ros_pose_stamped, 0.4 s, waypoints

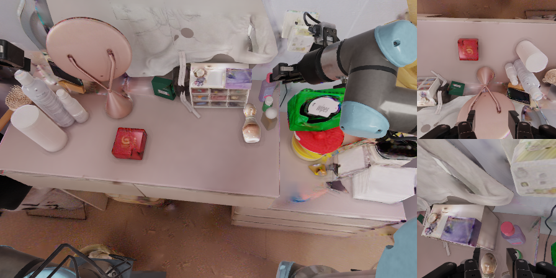R 545 -142 182, 38 45 -81, 22 -89 -40, 37. L 376 379 416, 46 -3 -89, 4 100 -1, 48. Camera 74 4 771, 43 5 -90, 6 -100 -3
right_pose: {position: {x: 0.5451, y: -0.1424, z: 0.1819}, orientation: {x: -0.948, y: -0.064, z: -0.215, w: 0.225}}
right_gripper: {position: 0.0373}
left_pose: {position: {x: 0.3763, y: 0.3794, z: 0.4160}, orientation: {x: 0.016, y: 0.971, z: -0.009, w: 0.237}}
left_gripper: {position: 0.0475}

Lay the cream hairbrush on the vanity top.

right_pose: {position: {x: 0.4716, y: -0.2568, z: 0.2319}, orientation: {x: -0.959, y: -0.106, z: -0.242, w: 0.102}}
right_gripper: {position: 0.0864}
left_pose: {position: {x: 0.3999, y: 0.4910, z: 0.3260}, orientation: {x: 0.052, y: 0.976, z: -0.012, w: 0.211}}
left_gripper: {position: 0.0450}
